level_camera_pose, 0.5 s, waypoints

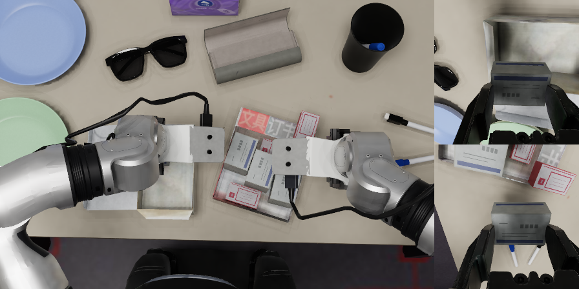R 172 793 175, 0 98 22, 0 -22 98, 48. L -92 807 196, -1 98 19, -2 19 -98, 48. Camera 905, 0 97 24, 100 0 0
R543698294500598522500478598048 L477702299499598519498519402048

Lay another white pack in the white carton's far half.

R543698294501598522503478598037 L476701300499598522499522402037
